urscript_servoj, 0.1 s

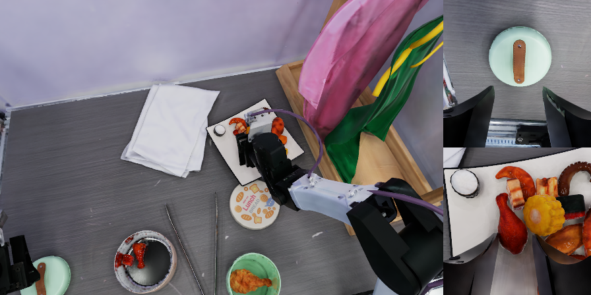R joints 21 115 57 28 13 7, 481 -155 34, 87 10 -49, 12 -99 1, 42. L joints 25 83 61 -52 7 22, 250 418 102, 29 1 -96, 5 -100 1, 57. Camera 147 2 769, 42 -10 -90, -22 -98 0
servoj([0.3692, 2.0108, 0.9997, 0.4851, 0.2256, 0.1170]) # right
rq_move(131) # right
servoj([0.4424, 1.4553, 1.0659, -0.9091, 0.1162, 0.3767]) # left
rq_move(89) # left

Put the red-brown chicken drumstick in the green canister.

servoj([0.3692, 2.0358, 1.0111, 0.5019, 0.2127, 0.1185]) # right
rq_move(87) # left
